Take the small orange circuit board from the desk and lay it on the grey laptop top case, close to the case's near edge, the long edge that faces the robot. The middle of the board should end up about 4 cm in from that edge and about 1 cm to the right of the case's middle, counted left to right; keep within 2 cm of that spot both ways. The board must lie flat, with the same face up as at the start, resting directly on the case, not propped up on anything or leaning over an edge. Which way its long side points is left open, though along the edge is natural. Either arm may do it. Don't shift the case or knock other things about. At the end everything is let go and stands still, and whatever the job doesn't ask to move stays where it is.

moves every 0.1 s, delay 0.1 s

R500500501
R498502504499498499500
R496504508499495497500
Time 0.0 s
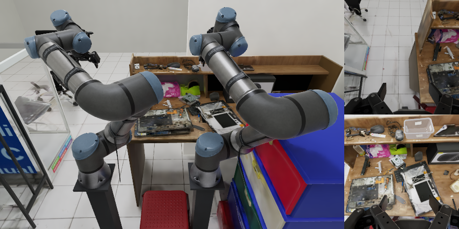C535 R552611518497587549600502503087 L391612516502588548600497501087

R493507513498491495500
R490509519498487493500
R487513525497483491500
R484517530496479489500
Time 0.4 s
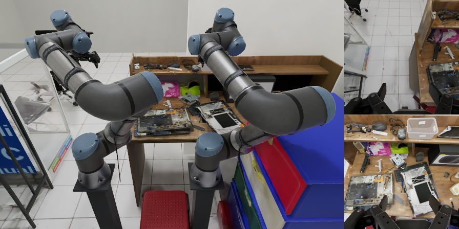C535 R551612521497588547600498510087 L391612516502588548600497501087

R481521535495475488500
R479525540494472487500
R477530543493468486500
R475535546493466485500
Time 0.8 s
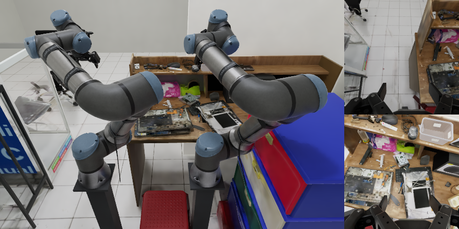C535 R547617529497590543595489529087 L391612516502588548600497501087

R474540549492463485500
R473545550492461484500
R471550551492459485500
R471555552491457485500
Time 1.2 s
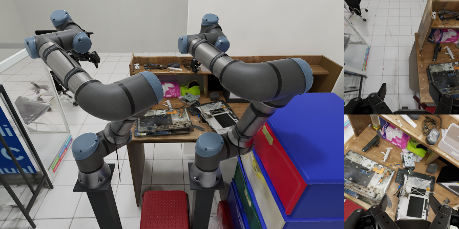C535 R540627540497593536580481557087 L391612516502588548600497501087

R470560551491456485500
R470564550491454486500
R471568548491454487500
R472572546490453488500
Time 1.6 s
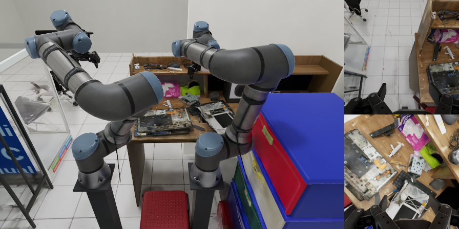C535 R533641552498596527551478583087 L391612516502588548600497501087

R473575543490454489500
R474577540490454490500
R475578537491455491500
R477578533491456493500
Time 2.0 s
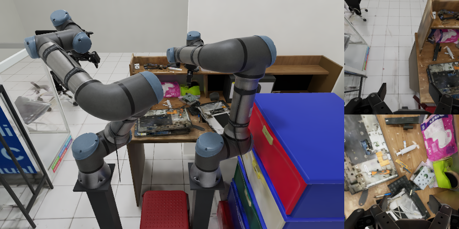C535 R527659563499598518514482597087 L391612516502588548600497501087

R478577530491458494500
R480576526491460495500
R482573522492462496500
R484570519492464497500
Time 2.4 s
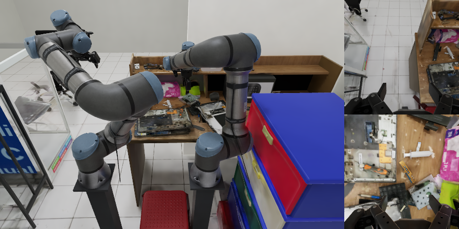C535 R522677570499599510478490597087 L391612516502588548600497501087

R486565515493467497500
R488559512494471498500
R490552510495475499500
R492544508495479499500
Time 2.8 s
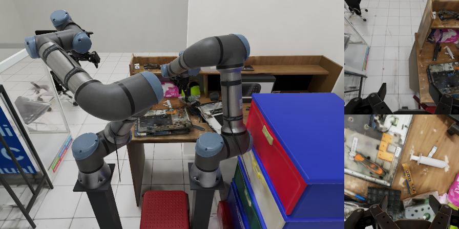C535 R518693574500600504451497587087 L391612516502588548600497501087

R493535506496483500500
R495525504497488500500
R496516503499492500500
R498509502499496500500
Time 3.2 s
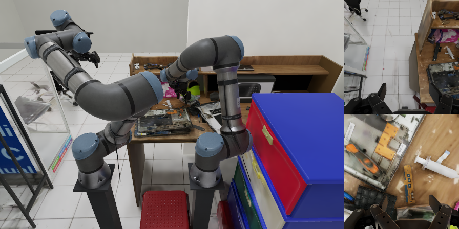C535 R517702575500600500439500579087 L391612516502588548600497501087

R498504501
R499502501
hold
hold
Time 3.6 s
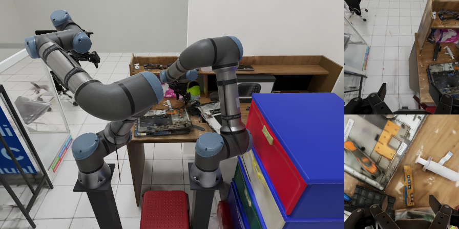C535 R516704576500600500437500578087 L391612516502588548600497501087

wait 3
R500506500500499500460
R499511501500499500460
R499517501501499500460
R500521500
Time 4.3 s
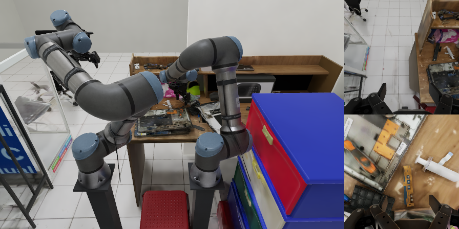C535 R516705576500600499436500577083 L391612516502588548600497501087

R500523499500500500460
R501518499500500500472
R501512499500500500487
R501507499500500500489
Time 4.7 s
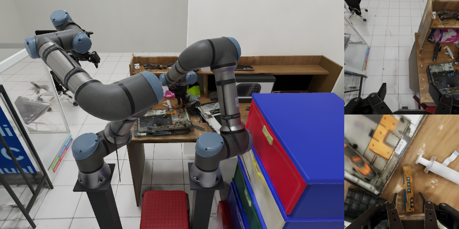C535 R516710576500600500436500577045 L391612516502588548600497501087

R501504499500500500495
R501502499500500500463
R501501499500500500463
R501501500500500500463
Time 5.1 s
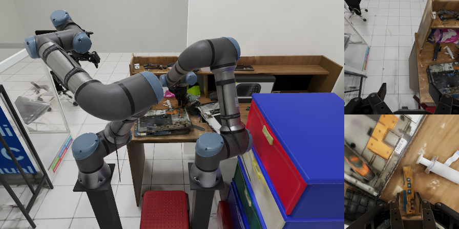C535 R516711576500600500436500577037 L391612516502588548600497501087

hold
R501500500500500500472
R500500500500500500485
R500493500500500500485
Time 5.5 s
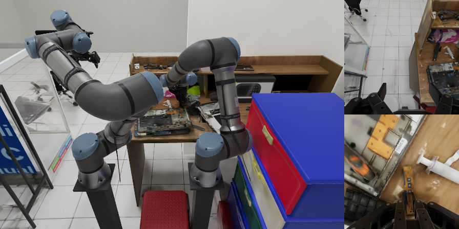C535 R516711576500600500436500577015 L391612516502588548600497501087

R500486500500500500485
R500471499
R499456499
R495447490
R492443481
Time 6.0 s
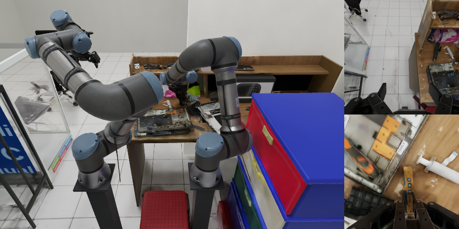C535 R516706575500600499436500577016 L391612516502588548600497501087

R492455482
R493468486
R496482491
R497490495
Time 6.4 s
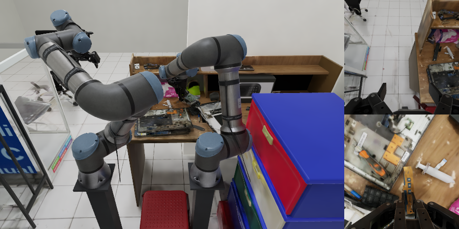C535 R515695572500600500436500577016 L391612516502588548600497501087

R498495498
R499497499
R499498499
hold
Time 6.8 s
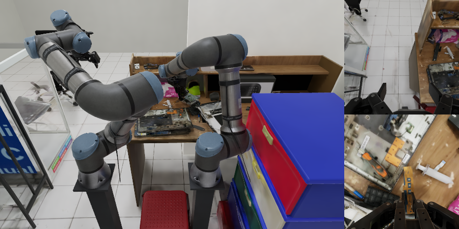C535 R514693571500600500436500577016 L391612516502588548600497501087

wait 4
R498501498500501500490
R493501491500503500490
R485502480500507500490
R477502466500511500490
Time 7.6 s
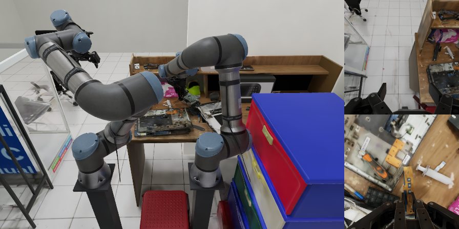C535 R514693570500600500437500577016 L391612516502588548600497501087

R469503452500515500490
R465504438500519500490
R462506427500522500490
R463509418500524500490
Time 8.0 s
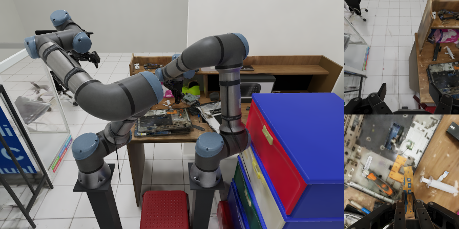C535 R507694559500600500446500584016 L391612516502588548600497501087

R466511412500525500490
R472513409500526500490
R478515410500526500490
R484516414500525500490
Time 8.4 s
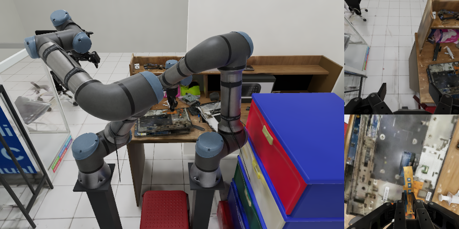C535 R499696539500600500465500594016 L391612516502588548600497501087

R490516421500523500490
R494515431500521500490
R498513444500517500490
R499510459500513500490
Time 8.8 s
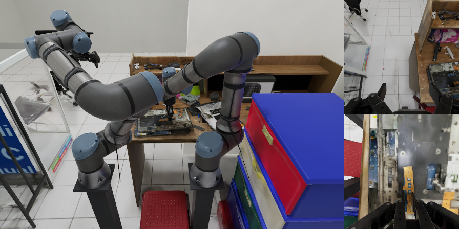C535 R496700519500600500484500599016 L391612516502588548600497501087

R500507474500508500490
R500504485500505500490
R500502493
R500501497
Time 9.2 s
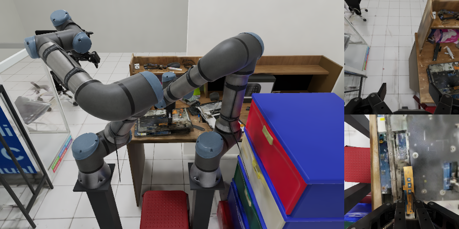C535 R496702511500600499492501600016 L391612516502588548600497501087

hold
hold
hold
hold
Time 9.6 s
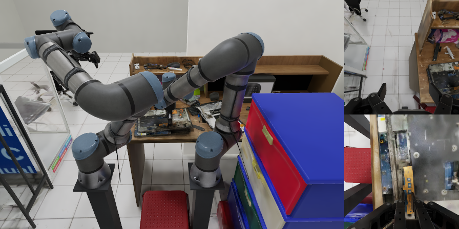C535 R496702511500600499493501600016 L391612516502588548600497501087

R500505500
R500509501
R500509500500500500522
R500508500500500500522
R500505500500500500522
R500503500500500500522
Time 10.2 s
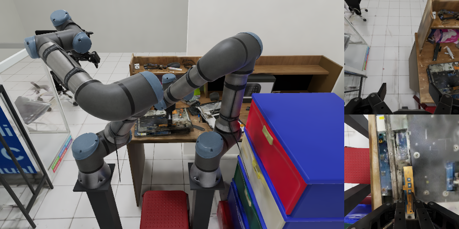C535 R496704511500600500493500600017 L391612516502588548600497501087

R500502500500500500518
hold
hold
hold
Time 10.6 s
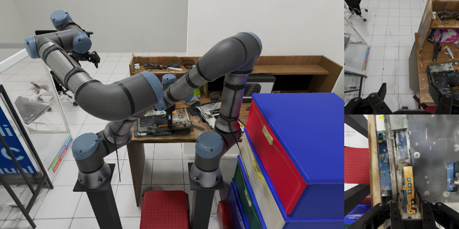C535 R496705511500600500493500600037 L391612516502588548600497501087

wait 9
R500490500500500500516
R500481500500500500516
R500461501500500500533
R500445501500500500533
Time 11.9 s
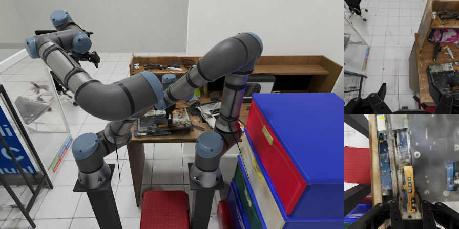C535 R496703511500600499493501600041 L391612516502588548600497501087

R500436501500500500540
R500432501500500500535
R500448500501500500526
R500464500501500500518
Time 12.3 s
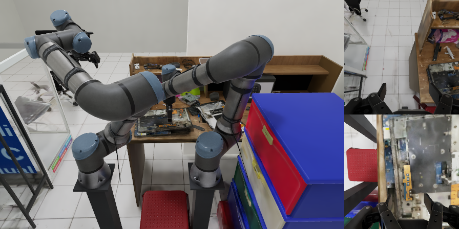C535 R496689511500600499493501600074 L391612516502588548600497501087

R500479500501500500510
R500489500
R500494501
R500497501
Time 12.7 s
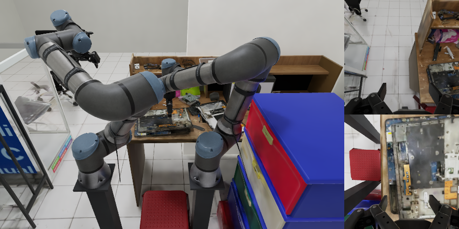C535 R496683511500600500493500600087 L391612516502588548600497501087

hold
hold
hold
hold
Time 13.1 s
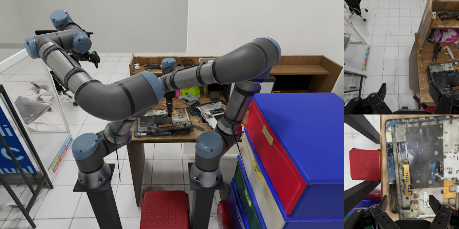C535 R496682511500600500493500600087 L391612516502588548600497501087

hold
hold
hold
hold
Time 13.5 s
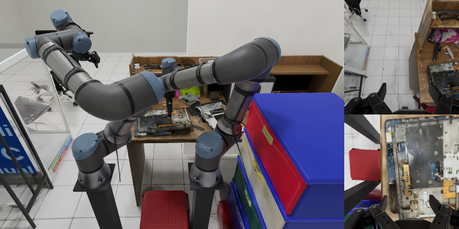C535 R496682511500600500493500600087 L391612516502588548600497501087

hold
hold
hold
hold
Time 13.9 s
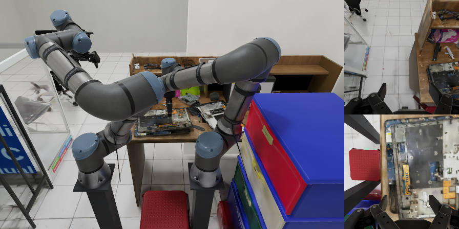C535 R496682511500600500493500600087 L391612516502588548600497501087

hold
hold
hold
hold
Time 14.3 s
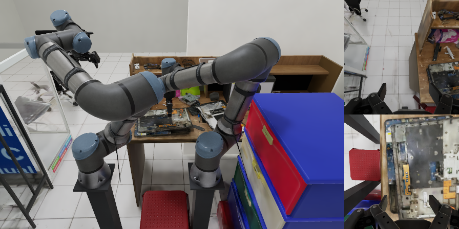C535 R496682511500600500493500600087 L391612516502588548600497501087

done
